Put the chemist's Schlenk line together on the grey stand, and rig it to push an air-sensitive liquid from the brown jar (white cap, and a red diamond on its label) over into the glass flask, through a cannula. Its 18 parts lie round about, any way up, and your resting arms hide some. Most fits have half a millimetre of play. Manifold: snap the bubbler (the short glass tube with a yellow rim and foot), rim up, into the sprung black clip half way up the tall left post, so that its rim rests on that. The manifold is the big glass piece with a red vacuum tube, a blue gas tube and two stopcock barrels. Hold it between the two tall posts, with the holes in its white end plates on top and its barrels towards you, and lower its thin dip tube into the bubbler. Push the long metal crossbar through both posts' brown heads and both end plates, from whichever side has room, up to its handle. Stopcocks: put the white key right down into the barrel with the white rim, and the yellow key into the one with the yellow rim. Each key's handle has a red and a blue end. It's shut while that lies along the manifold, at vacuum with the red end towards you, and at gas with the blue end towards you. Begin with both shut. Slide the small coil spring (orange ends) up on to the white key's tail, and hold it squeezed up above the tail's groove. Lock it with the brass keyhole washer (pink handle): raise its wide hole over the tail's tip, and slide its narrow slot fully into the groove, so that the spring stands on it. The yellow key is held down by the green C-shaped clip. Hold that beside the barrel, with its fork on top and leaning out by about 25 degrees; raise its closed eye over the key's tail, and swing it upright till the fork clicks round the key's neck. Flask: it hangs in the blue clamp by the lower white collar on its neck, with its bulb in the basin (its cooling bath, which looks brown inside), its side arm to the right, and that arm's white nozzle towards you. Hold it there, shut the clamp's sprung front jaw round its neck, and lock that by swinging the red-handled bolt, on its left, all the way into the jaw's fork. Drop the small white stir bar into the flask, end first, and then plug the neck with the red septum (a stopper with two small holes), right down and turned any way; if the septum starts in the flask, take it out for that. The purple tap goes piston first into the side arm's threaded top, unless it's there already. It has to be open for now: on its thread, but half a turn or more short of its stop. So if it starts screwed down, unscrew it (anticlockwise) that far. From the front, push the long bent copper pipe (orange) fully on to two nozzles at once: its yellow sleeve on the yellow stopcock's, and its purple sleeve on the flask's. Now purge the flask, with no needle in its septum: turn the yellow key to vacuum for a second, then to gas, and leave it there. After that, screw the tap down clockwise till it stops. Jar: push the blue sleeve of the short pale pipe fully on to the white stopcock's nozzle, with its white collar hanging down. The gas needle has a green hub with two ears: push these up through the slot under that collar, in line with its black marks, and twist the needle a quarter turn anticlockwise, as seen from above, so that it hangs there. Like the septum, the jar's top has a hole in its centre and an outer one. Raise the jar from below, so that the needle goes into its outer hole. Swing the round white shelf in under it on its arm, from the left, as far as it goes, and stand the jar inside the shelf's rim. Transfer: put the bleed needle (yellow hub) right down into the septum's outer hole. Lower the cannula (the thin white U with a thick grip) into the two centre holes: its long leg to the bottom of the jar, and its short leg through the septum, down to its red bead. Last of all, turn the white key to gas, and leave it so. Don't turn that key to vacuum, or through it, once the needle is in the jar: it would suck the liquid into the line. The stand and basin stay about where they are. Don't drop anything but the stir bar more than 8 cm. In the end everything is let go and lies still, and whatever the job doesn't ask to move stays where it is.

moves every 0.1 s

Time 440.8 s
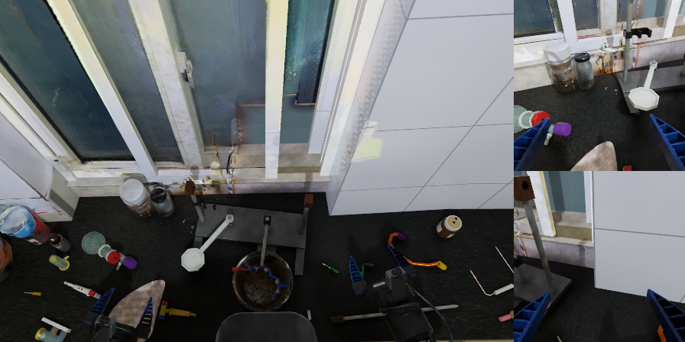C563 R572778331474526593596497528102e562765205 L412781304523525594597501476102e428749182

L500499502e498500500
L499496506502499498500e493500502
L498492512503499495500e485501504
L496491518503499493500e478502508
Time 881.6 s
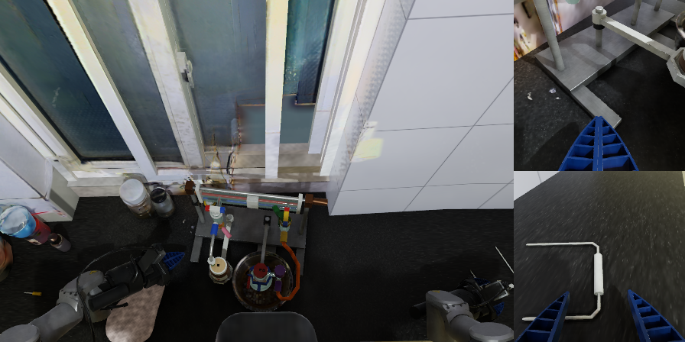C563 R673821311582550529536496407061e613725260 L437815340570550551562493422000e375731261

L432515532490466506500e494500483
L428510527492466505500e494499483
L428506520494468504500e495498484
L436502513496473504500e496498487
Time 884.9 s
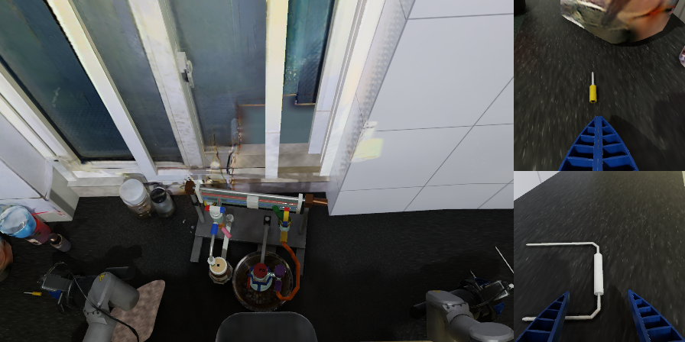C563 R673821311582550529535496407061e613725260 L337821313413549510511500599000e396766245

L499501493e502502499
L500502497
L500501498
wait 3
L501501500500500500528
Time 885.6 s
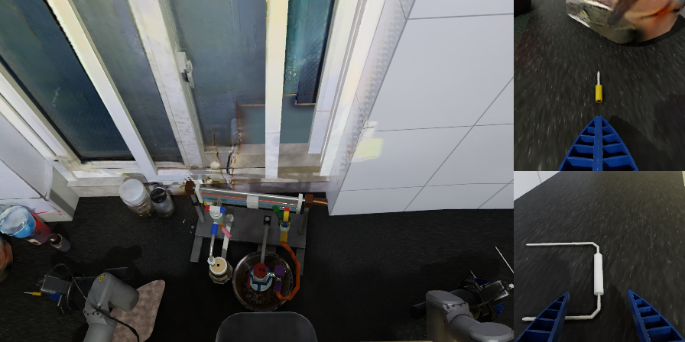C563 R673821311582550529535496407061e613725260 L337821312413549508510500600004e396766245

L500500500500500500528
L500500500500500500519
hold
hold
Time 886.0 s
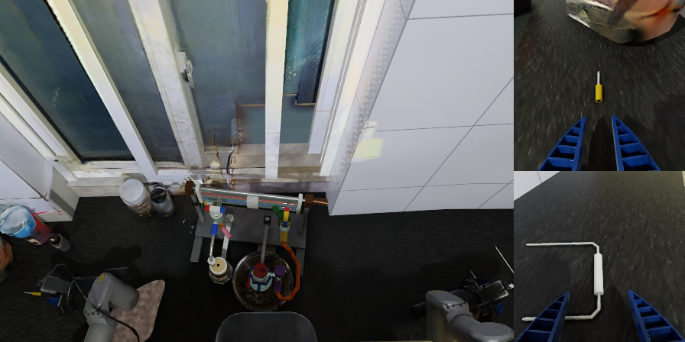C563 R673821311582550529535496407061e613725260 L337822312413549509510500600027e396766245

hold
L493504501e500499504
L479512504e499498510
L467516505499499500500e498496516
L471511503e498496515
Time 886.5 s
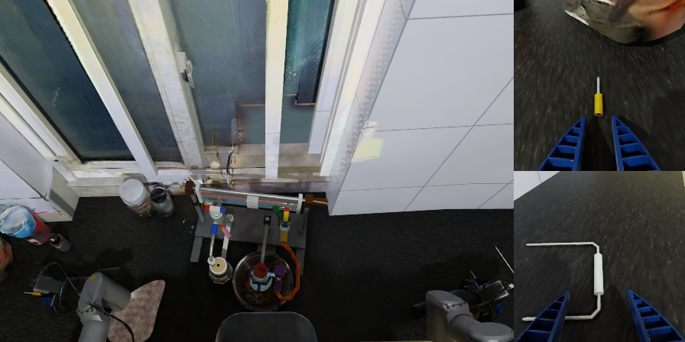C563 R673821311582550529535496407061e613725260 L328827312413550508509500600027e396765248

L486503502e499498507
L497500501
hold
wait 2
L497500501
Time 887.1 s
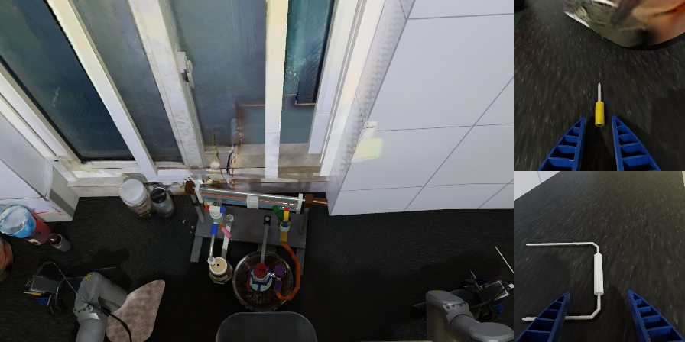C563 R673821311582550529535496407061e613725260 L326827312413549507509500600027e395765249

L495502502
L494502501
L495501501
L496500501
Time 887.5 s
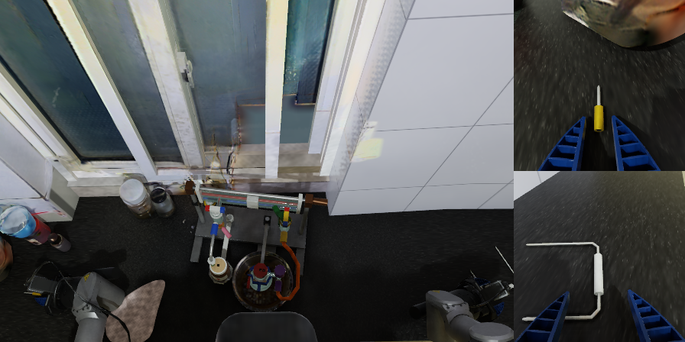C563 R673821311582550529535496407061e613725260 L324828313413549507509501600027e395765250

L498500501
L499499500501500500473
L500499500501500500473
L499499500500500500486
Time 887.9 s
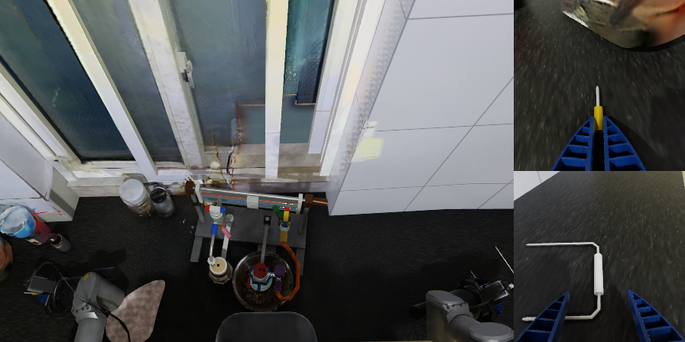C563 R673821311582550529535496407061e613725260 L324828313413550508509500600009e395765250

L499500500500500500491
L499500500500500500491
L500500500500500500491
L500485500
L500471500
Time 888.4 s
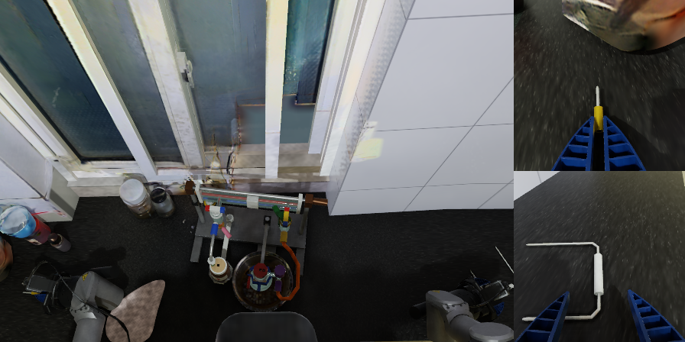C563 R673821311582550529535496407061e613725260 L324824313414550508509500600009e394764249

L499468500
L499474499
L499486500
L500495500
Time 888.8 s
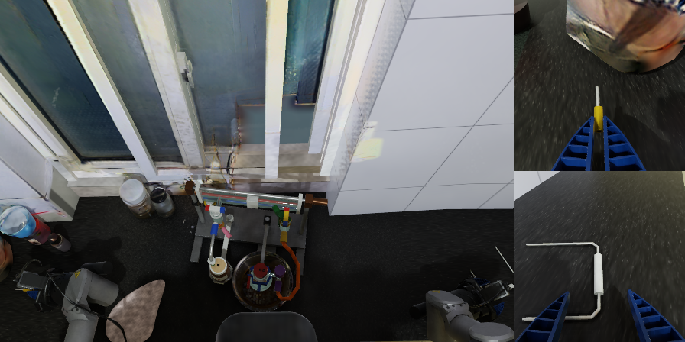C563 R673821311582550529535496407061e613725260 L324815313413549508509500600009e391761246

hold
hold
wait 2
L496495500499503503491e497498496
L486477502498509510491e490492488
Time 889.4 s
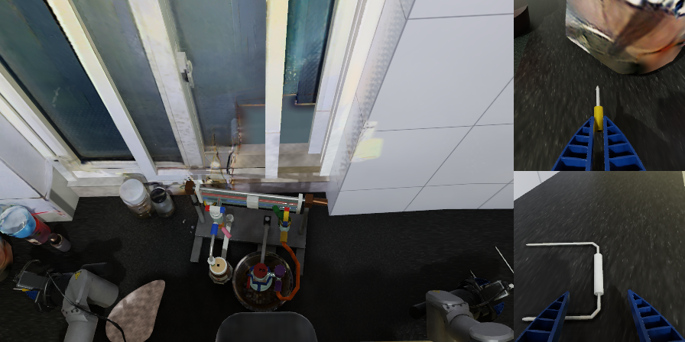C563 R673821311582550529535496407061e613725260 L322813313412546510512501599009e389760244

L479455507495517519491e482483479
L483439513491525527491e476474473
L500434520487532531491e473464469
L525442524483538531491e473456469
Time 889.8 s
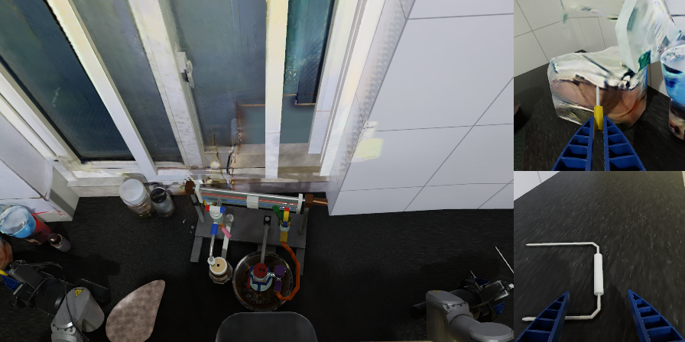C563 R673821311582550529535496407061e613725260 L319787321411514542545527585009e380748234

L552459525480543530491e475449472
L574482518477544526491e479446478
L588504505475543521492e484447486
L592518492476540516491e488451493
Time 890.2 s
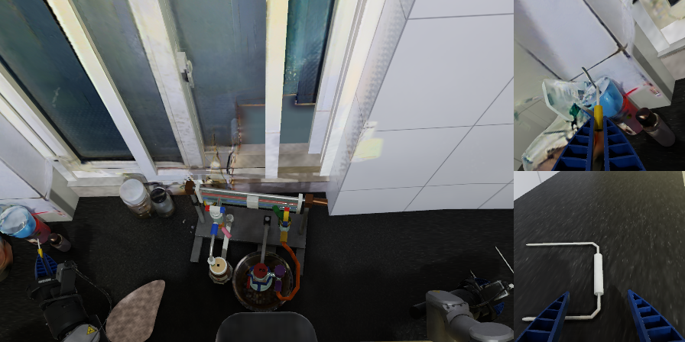C563 R673821311582550529535496407061e613725260 L351780329450510586567568531009e373727225

L583525481479533511492e492459500
L565523477483525506492e495470503
L539516483489515503492e498482502
L515507492496505501492e499494501
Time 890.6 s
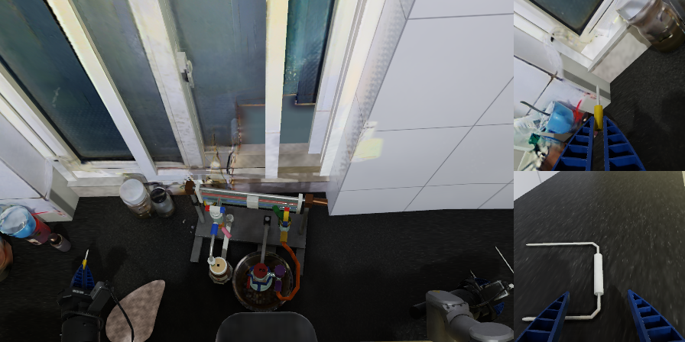C563 R673821311582550529535496407061e613725260 L374787323476526594565576496009e371716226

L503502498
hold
hold
hold
L502498503500502501492e500498502
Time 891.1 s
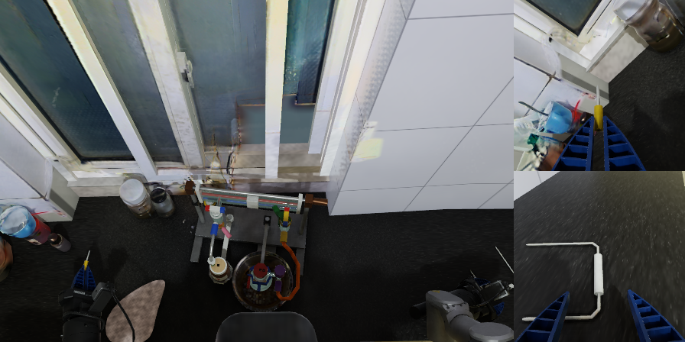C563 R673821311582550529535496407061e613725260 L374787323476526594565576496009e371716226

L508489511502506504492e499494506
L516475522504512508492e498488512
L526463532506518513492e497481519
L538456537508524517492e498476525
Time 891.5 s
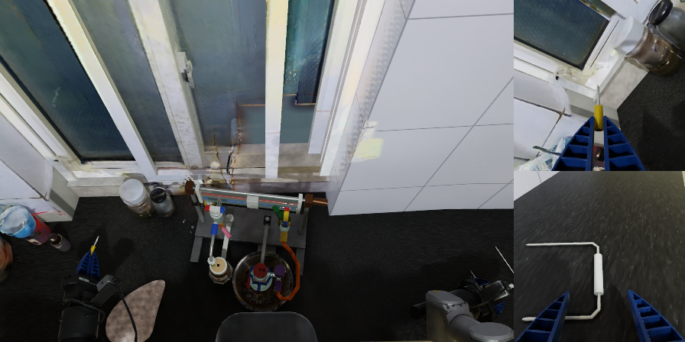C563 R673821311582550529535496407061e613725260 L383776333494518598551585488009e370709232

L552452539509529520492e500472530
L564450537509532523492e504467534
L576452530510535526492e508463538
L586460520510538530492e513461541
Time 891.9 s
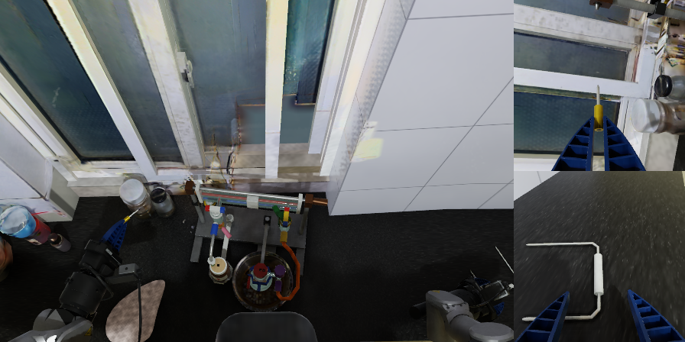C563 R673821311582550529535496407061e613725260 L411757348537512592510598483009e372696247

L592469509511540533492e519460540
L594479498512542535492e526459544
L592494486512543537492e533460544
L584502479514542536492e538463541
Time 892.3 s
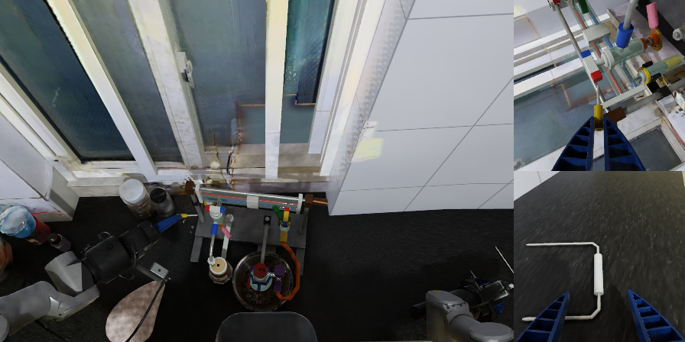C563 R673821311582550529535496407061e613725260 L450751346574531559455589510009e382680264

L576511473516541536492e544466538
L566518470517540535492e548470534
L558521470518540533492e551474530
L549523472519539530492e552479526
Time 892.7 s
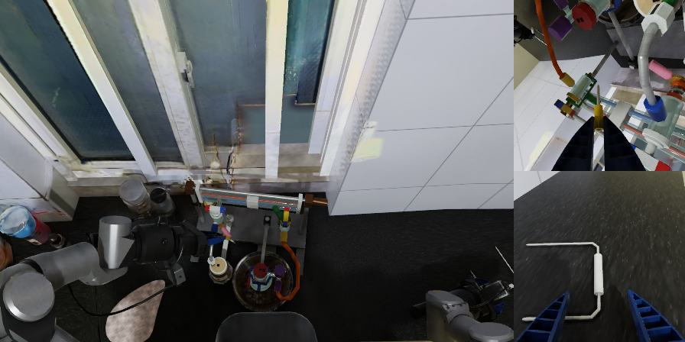C563 R673821311582550529535496407061e613725260 L476759335574562524438550561009e401668279

L543523474519536526492e552483521
L538522476518534523492e551487517
L534520478517532519492e547491513
L531517482516528515492e542494509
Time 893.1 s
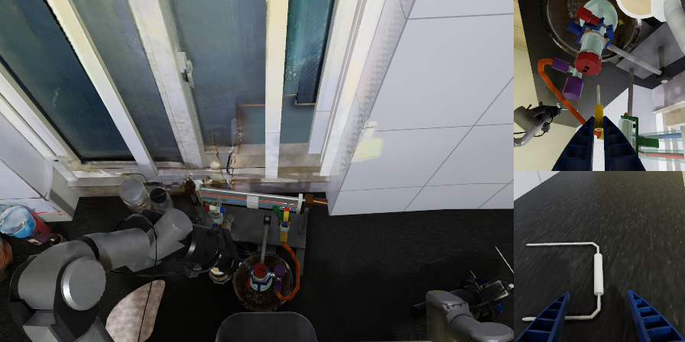C563 R673821311582550529535496407061e613725260 L490768327560579510462517591009e419663286

L526515484513524512492e537497506
L522512486510520509492e530498504
L516508490508514506492e521500502
L510504494505508503492e512500501
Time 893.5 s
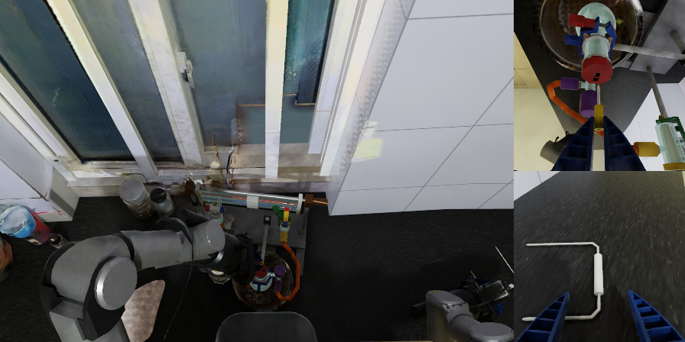C563 R673821311582550529535496407061e613725260 L499773321550586507488499599009e432662289

L505501497501503501491e505500500
hold
hold
hold
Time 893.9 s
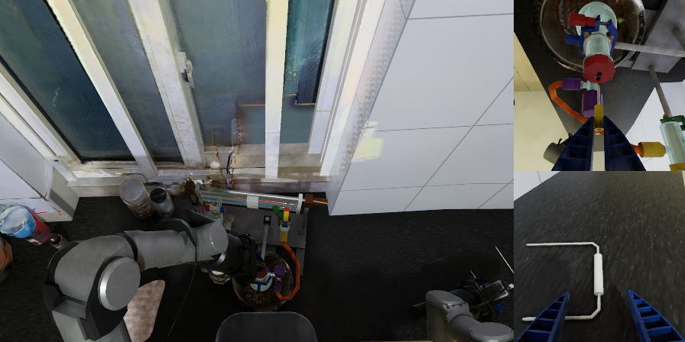C563 R673821311582550529535496407061e613725260 L500774321549587506491498600009e433662289

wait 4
L500502500
L500503500
L500504500499500500491
L500503500
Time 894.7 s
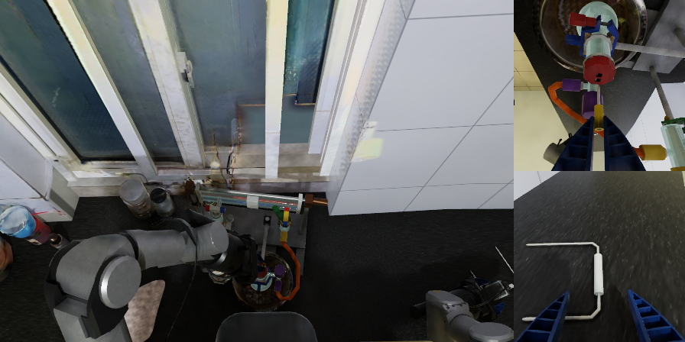C563 R673821311582550529535496407061e613725260 L500775321549587506491499600009e433663289

L500504500
L500504500
L500504501
L500504501
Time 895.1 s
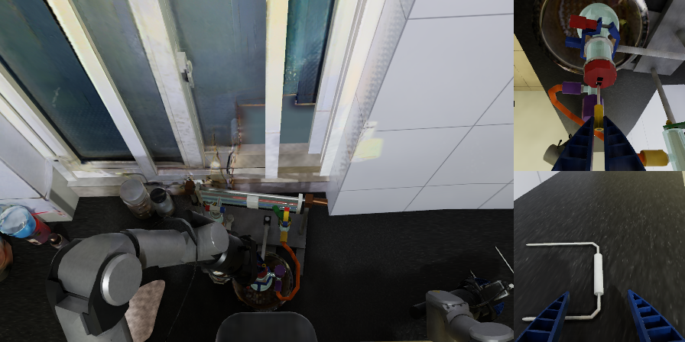C563 R673821311582550529535496407061e613725260 L500776320549587505491499600009e433664291

L500503500
L500503500
L500504500
L500504500
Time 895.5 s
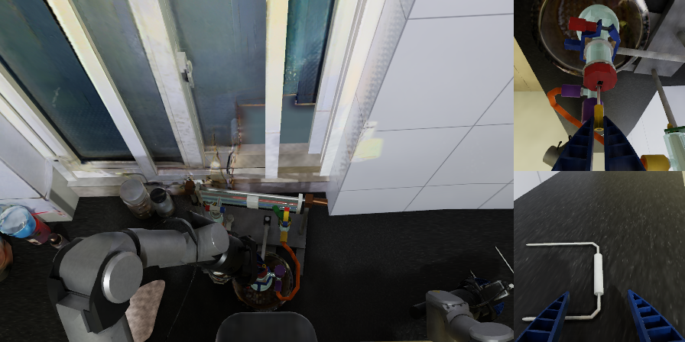C563 R673821311582550529535496407061e613725260 L500777320549587505491499600009e433665291

L500504500
L500503500
hold
hold
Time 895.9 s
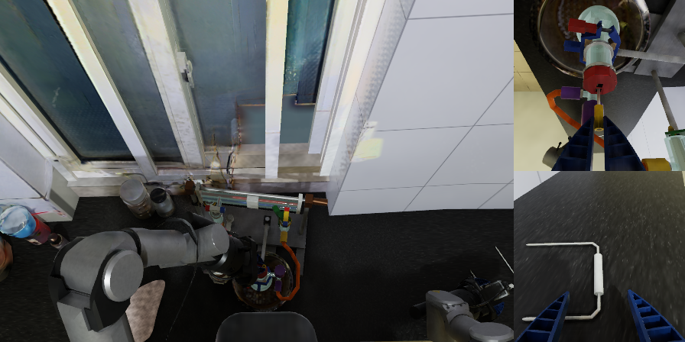C563 R673821311582550529535496407061e613725260 L500778321549587505491499600009e433666292

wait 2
L500502500
L500503500
L500504500
L500504500
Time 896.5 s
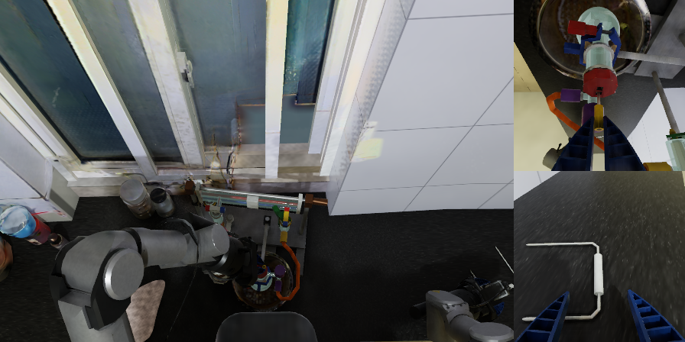C563 R673821311582550529535496407061e613725260 L500779320549587505491499600009e433666293

L500504501
L500504501
L500504501
L500503500
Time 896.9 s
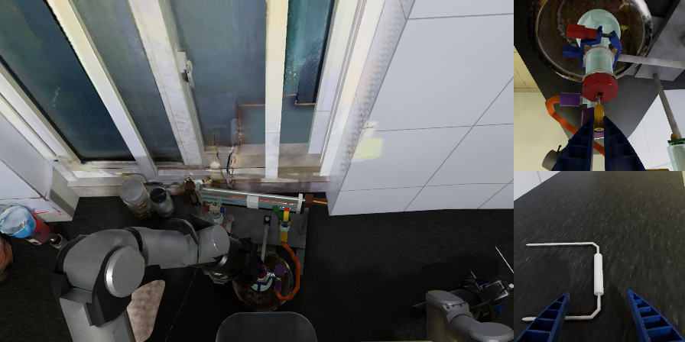C563 R673821311582550529535496407061e613725260 L500781321549587505491499600009e433668294

L500503500
L500504500
L500504500
L500504500
